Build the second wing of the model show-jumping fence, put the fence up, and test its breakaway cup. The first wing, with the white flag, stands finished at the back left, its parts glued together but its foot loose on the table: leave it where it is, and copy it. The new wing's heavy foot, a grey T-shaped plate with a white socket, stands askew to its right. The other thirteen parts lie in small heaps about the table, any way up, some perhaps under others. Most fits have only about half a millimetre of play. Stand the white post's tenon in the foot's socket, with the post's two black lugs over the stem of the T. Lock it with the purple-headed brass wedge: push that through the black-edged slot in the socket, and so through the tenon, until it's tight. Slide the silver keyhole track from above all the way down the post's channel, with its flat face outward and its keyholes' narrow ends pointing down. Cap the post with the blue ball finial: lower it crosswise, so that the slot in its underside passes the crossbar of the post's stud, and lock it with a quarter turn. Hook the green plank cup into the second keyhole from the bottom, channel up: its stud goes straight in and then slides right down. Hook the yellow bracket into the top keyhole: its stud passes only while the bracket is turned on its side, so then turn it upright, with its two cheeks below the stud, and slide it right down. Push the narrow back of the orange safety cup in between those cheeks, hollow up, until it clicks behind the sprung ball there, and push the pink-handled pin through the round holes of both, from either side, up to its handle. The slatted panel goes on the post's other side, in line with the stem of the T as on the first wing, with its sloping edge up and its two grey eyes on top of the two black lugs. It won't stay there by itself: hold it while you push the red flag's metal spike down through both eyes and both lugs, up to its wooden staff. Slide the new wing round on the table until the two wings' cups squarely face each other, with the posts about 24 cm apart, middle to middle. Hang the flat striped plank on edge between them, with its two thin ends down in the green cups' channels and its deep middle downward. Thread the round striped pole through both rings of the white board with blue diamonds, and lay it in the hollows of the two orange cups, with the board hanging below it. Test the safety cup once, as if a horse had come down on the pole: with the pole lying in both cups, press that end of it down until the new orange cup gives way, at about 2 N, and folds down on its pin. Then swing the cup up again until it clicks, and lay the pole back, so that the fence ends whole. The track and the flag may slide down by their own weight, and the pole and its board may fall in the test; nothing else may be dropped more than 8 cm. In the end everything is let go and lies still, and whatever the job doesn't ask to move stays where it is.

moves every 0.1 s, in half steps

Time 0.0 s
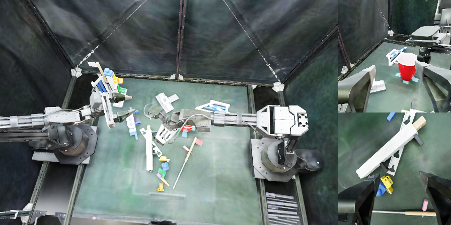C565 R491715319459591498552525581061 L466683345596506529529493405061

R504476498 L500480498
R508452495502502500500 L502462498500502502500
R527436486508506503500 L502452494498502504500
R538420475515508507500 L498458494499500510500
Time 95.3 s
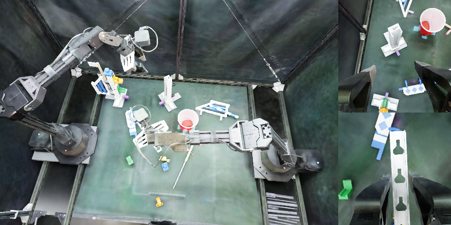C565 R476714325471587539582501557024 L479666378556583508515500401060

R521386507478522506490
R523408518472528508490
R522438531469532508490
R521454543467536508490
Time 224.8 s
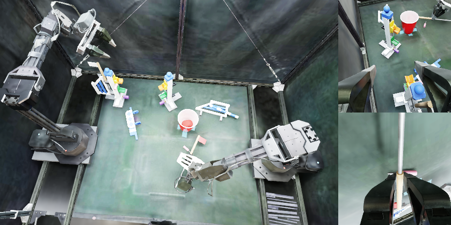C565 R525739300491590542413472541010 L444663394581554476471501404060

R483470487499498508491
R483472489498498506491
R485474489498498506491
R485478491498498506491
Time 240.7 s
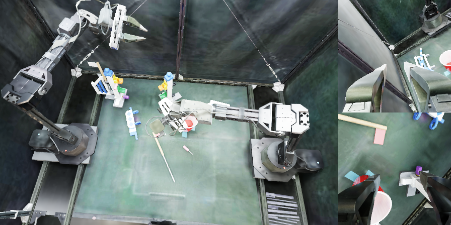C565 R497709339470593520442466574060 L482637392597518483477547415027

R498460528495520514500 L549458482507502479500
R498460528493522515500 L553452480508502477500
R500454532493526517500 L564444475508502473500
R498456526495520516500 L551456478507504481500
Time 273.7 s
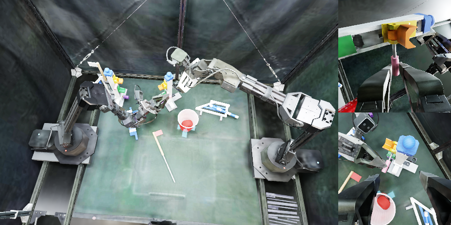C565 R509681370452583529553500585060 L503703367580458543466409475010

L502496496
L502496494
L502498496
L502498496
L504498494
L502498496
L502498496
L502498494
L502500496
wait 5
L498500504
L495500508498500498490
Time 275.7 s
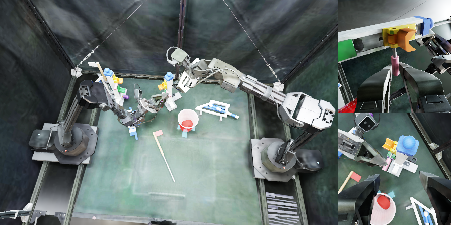C565 R509681370452583529553500585060 L502703369580457542465410476010

L487498521
L487498521
L489500519
L491498515
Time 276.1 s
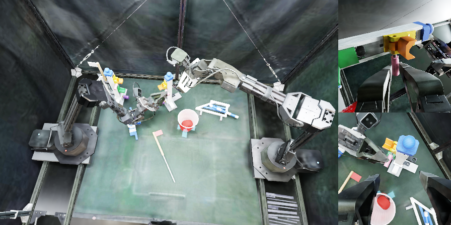C565 R509681370452583529553500585060 L501703371580458542465410476010

L493498513
L493500511
L493498511
L495498510
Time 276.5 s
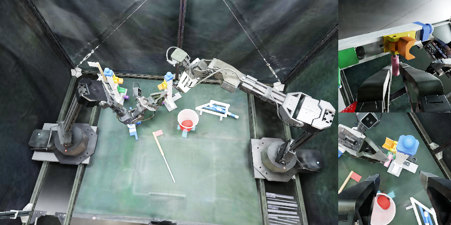C565 R509681370452583529553500585060 L501702371580458542464410476010

L495500510
L495500508
L495500508
L497500508
L497500508
L497500508
L496502506
L496500504
L496500504
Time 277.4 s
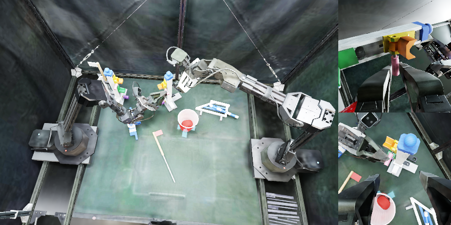C565 R509681370452583530553500585060 L501702371580457542464410477010

hold
L498502504
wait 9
L500502500502500502490
L500502500508500503490
L500504502506498504490
L502502498502498502490
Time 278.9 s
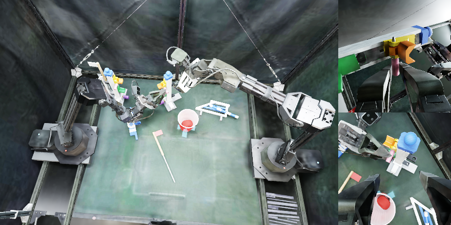C565 R509681370452583530553500585060 L500702373580457543465410475010

L507502489498498500490
L507500489494496496490
L507500489494500496490
L505498492492506497490
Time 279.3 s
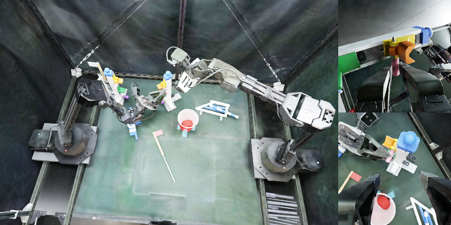C565 R509681370452583530553500585060 L500702373578458546465409476010

L505500490496512498490
L503502490500514500490
L503502490504512502490
L503502488506510504490
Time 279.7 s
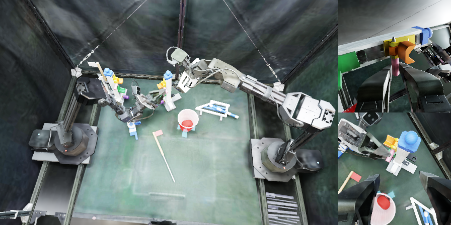C565 R509681370452583530553500585060 L499702373580457542463410479010

L505504490508504505490
L507504487510500505490
L509504487506500504490
L509502485502500500490
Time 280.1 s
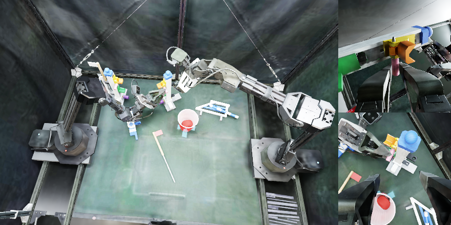C565 R509681370452583530553500585060 L499702374580458542465410476010

L509500487
L509500485
L509504487
L509502487
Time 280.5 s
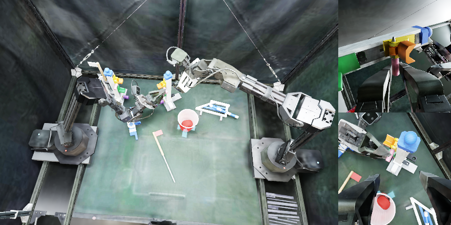C565 R509681370452583530553500585060 L499702373580458542465410475010

L507502489
L505500492
L506500494
L506500494
L504500494
L504498496
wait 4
R518484499500500498500 L500498500500500500514
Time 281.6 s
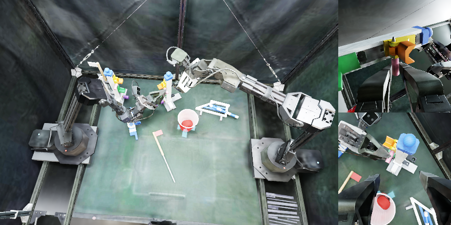C565 R510681370452583529553500585060 L500702373580457542465410475011

R536472495499500492500 L500500498500500500514
R556488502497500486470 L498502498500500502511
R567506511497502482470 L494504494
R574530521496504478481 L492504495
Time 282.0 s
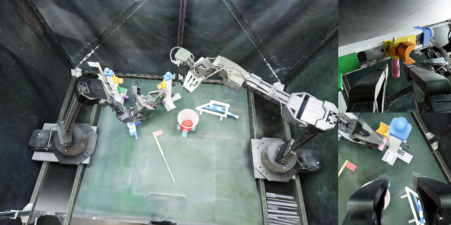C565 R517681370460588527552497585033 L500703373580457542465410475022

R559532514497504480500 L491504493
R557536508495502480500 L487508491
R565540505493500480500 L483512487
R575550509492500476500 L479514487
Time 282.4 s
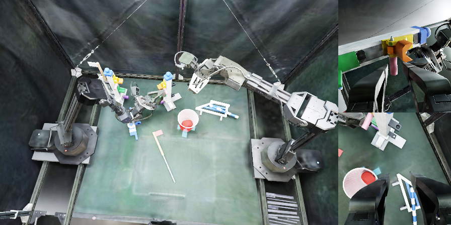C565 R527689371471593524551494586031 L498703372580457542464410475022

R559534508495502482500 L483514487
R558536504493502482500 L483514489
R566540501491500481500 L481516487
R576546503490500477500 L481516485
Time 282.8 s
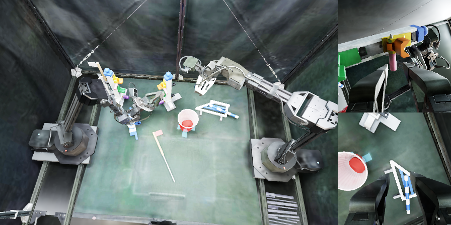C565 R537696371482597519550492586031 L496704371580457542464410474022

R562534502493502482500 L483514489
R562534498491502483500 L489514491
R570538493489500481500 L493510492
R580544492486500477500 L496510494
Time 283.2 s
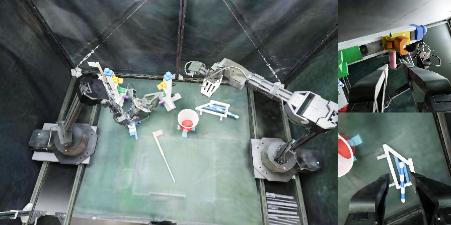C565 R547702370493599513548492587031 L494705370580457542465410474022

R564532495491502483500 L496508494
R564530491489502485500 L498506496
R569534485487500483500 L498504498
R581542482484500479500
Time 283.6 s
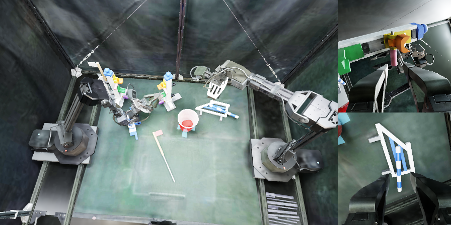C565 R557708369503600506547493588031 L494705369580458542465410475022

R563530487489502483500
R563532483487502483500
R571536479485500481500
R581542476482500479500
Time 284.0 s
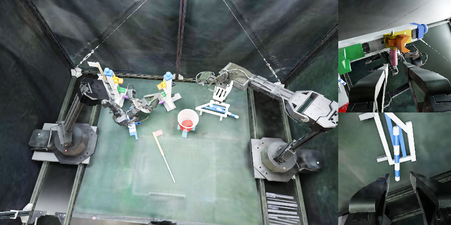C565 R568714366513599498546495589031 L494705369581458542465410475022

R565534481487502485500
R561536478487502487500
R558542476487500487500
R559544478487500487500
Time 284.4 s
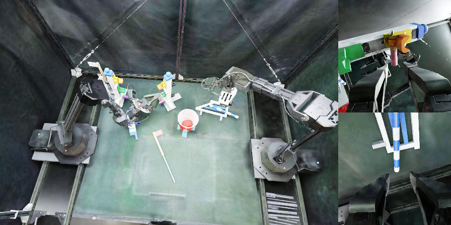C565 R577720362520598492545498589031 L494706369581458542465410475022

R551540480487500489500
R539532483489502491500
R529534488493502492500
R521534488496500494500
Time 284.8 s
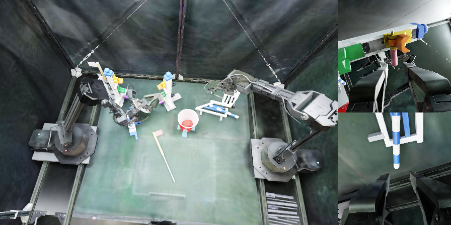C565 R581724361523597489545500589031 L494706369581458542465410475022

R519536491496502494500
R517532491496502496500
R517530491494502496500
R517528489494502496500
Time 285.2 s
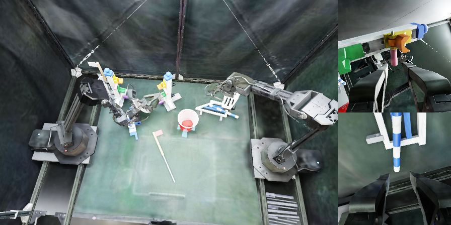C565 R582727360524597489545500589031 L494706369581458542465410475022

R517528491496502496500
R517528489496502496500
R515522491496502494500
R515518491494502494500
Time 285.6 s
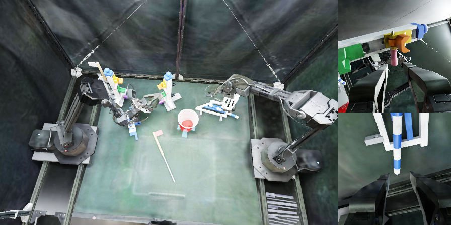C565 R583730360524596488545500589031 L494706369581458542465410475022

R513514491494502496500
R511510491496502496500
R511510491496502496500
R512510493
R510508495
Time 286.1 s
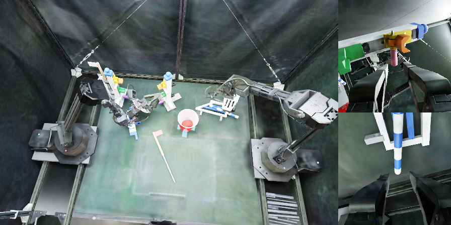C565 R583731359525596487545500589031 L494706369581458542465410475022

R508504497
R504502498
R504502498
hold
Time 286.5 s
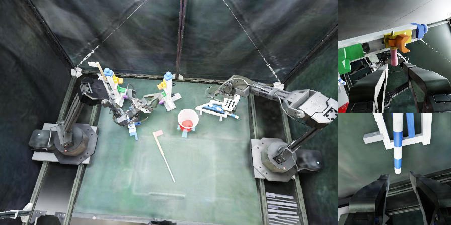C565 R584731359525596486546501589031 L494706369581458542465410475022

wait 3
R504516498
R510532495
R514548495
R516556493
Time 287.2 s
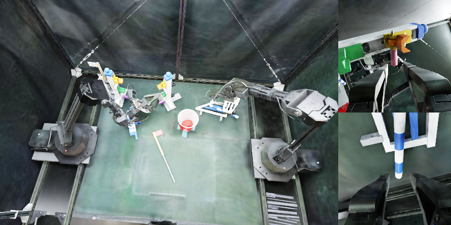C565 R586737358525596486545501589031 L494706369581458542465410475022

R512548495
R510536495
R504520498
R502510500
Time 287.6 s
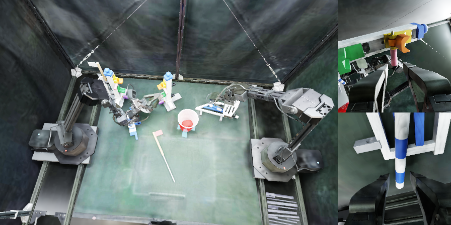C565 R587743357525596486545501589031 L494706369581458542465410475022

R502506500
R500506500
hold
hold
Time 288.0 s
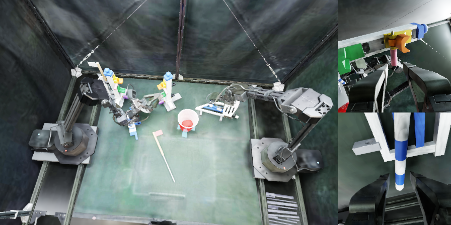C565 R588743357525596486545501589031 L494706369581458542465410475022

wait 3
R500500500500500500493
R500500500500500500493
hold
hold
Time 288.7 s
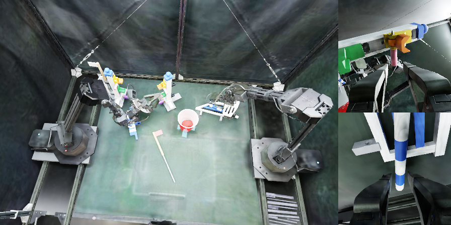C565 R588743357525596486546501589024 L494706369581458542465410475022

hold
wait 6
R500500500500500500476
R500500500500500500476
R500500500500500500487
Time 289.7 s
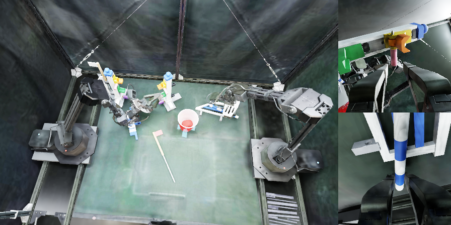C565 R588743357525596486546501589013 L494706369581458542465410475022

R500498500500500500488
R500500500500500500488
R500492500
R498486500
R496470502
R494454504
R489444509
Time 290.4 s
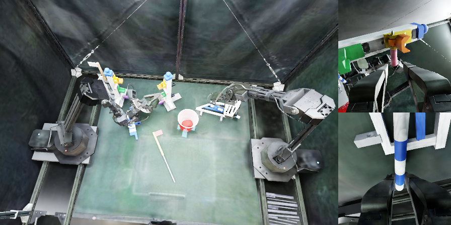C565 R589740356527595484546502589013 L494706369581458542465410475022

R487438515504498504490
R487456513504498504490
R489472513504500506490
R489484513504500506490
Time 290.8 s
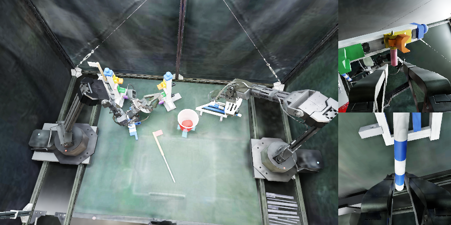C565 R588735356527595484546502589013 L494706369581458542465410475022

R491484513506500504490
R491486511504498504490
R489486511504498504490
R491490509
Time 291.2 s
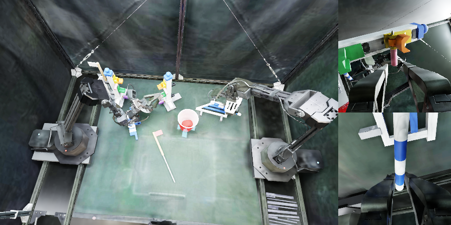C565 R588734357526595485546501589013 L494706369581458542465410475022

R492494505
R498496502
hold
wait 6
R493478490
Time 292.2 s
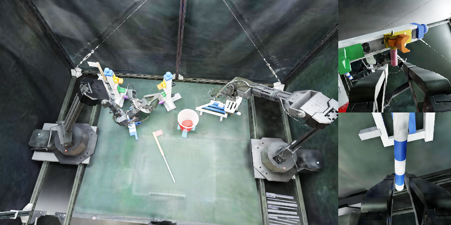C565 R587733357525596486546501589014 L494706369581458542465410475022

R489454485
R479464461502496502490
R472490440502494502490
R470514420500492500490
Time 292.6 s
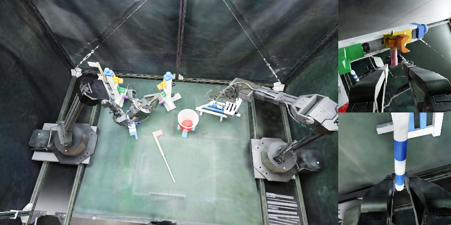C565 R583728351524596488544500590014 L494706369581458542465410475022

R483518437
R492524440498496500490
R495532434500496500490
R493540424
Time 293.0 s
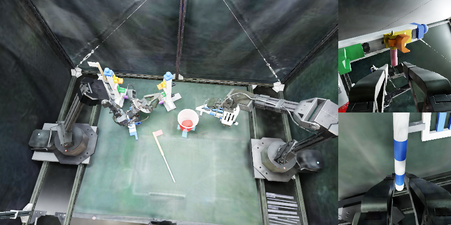C565 R580731341524597489541500591014 L494706369581458542465410475022

R494532438498494498490
R503540460
R508546473
R511550479
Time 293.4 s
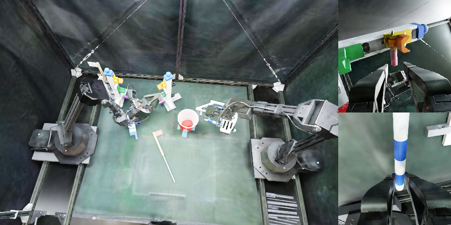C565 R578736335523597490539500592014 L494706369581458542465410475022

R511544481
R511540483
R513536485498500494490
R513534489
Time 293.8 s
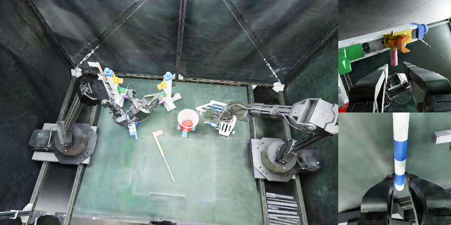C565 R578741334522597490539500592014 L494706369581458542465410475022

R513530489498500494490
R513530491498502494490
R515530489496500494490
R515526489496500494490
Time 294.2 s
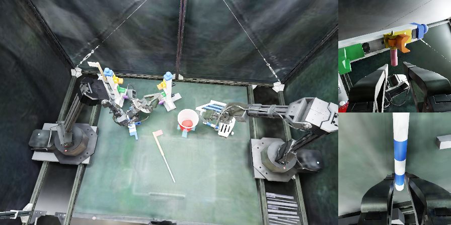C565 R578743334522597490539500592014 L494706369581458542465410475022

R515520491498500494490
R515520489498500494490
R515518489498500494490
R515516489496500494490
